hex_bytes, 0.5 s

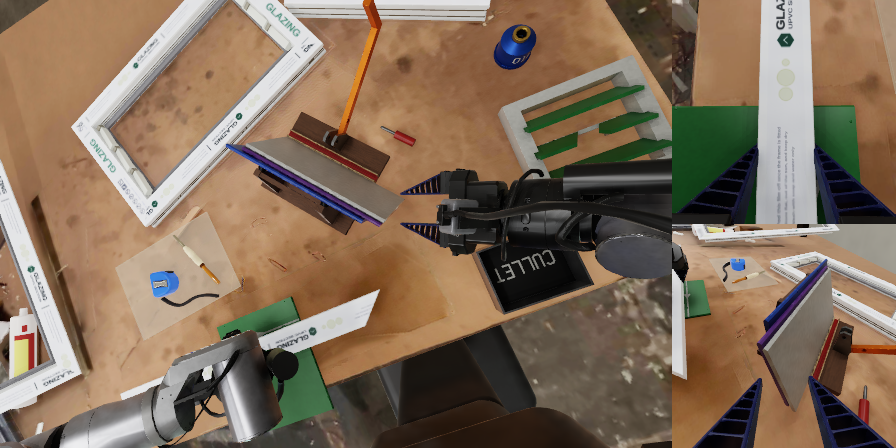R -5 558 68, -90 42 9, 2 -16 99, 48. L -348 656 -226, -51 83 -22, -39 0 92, 53. Camera 692, -22 97 8, 98 22 0

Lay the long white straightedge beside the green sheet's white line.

8008008008008008008947ED7FD8457F680A80EE16
